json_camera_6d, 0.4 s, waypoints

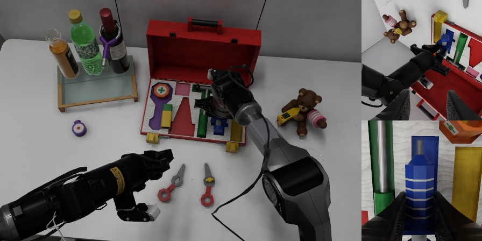R 108 -23 1002, 0 20 98, 99 12 -3, 24. L -39 74 726, 59 -23 77, -76 16 63, 34. Camera 954, 0 -42 -91
{"right": {"position": [0.108, -0.023, 1.002], "rotation": [0.121, -0.973, 0.197, 0.993, 0.119, -0.025], "gripper": 0.024}, "left": {"position": [-0.039, 0.074, 0.726], "rotation": [0.273, 0.959, 0.080, -0.757, 0.162, 0.633], "gripper": 0.034}}

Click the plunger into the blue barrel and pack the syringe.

{"right": {"position": [0.113, -0.020, 1.016], "rotation": [0.115, -0.975, 0.188, 0.993, 0.108, -0.048], "gripper": 0.000}, "left": {"position": [-0.039, 0.074, 0.726], "rotation": [0.273, 0.959, 0.079, -0.758, 0.164, 0.631], "gripper": 0.034}}
